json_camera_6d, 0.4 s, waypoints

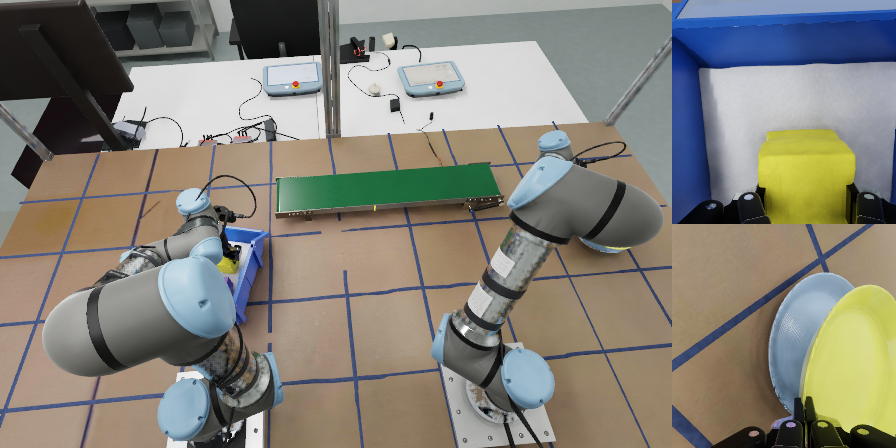R 802 -31 1189, 58 65 48, 67 -6 -74, 4. L -349 114 1144, 2 53 85, 98 14 -11, 52. Camera 1093, -2 -54 -84
{"right": {"position": [0.802, -0.031, 1.189], "rotation": [0.453, -0.756, 0.472, 0.673, -0.058, -0.738], "gripper": 0.004}, "left": {"position": [-0.349, 0.114, 1.144], "rotation": [0.172, -0.838, 0.518, 0.985, 0.136, -0.107], "gripper": 0.052}}

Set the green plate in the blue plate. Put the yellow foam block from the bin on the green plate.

{"right": {"position": [0.827, -0.045, 1.199], "rotation": [0.440, -0.762, 0.476, 0.678, -0.066, -0.732], "gripper": 0.000}, "left": {"position": [-0.349, 0.114, 1.144], "rotation": [0.177, -0.836, 0.519, 0.984, 0.139, -0.112], "gripper": 0.012}}
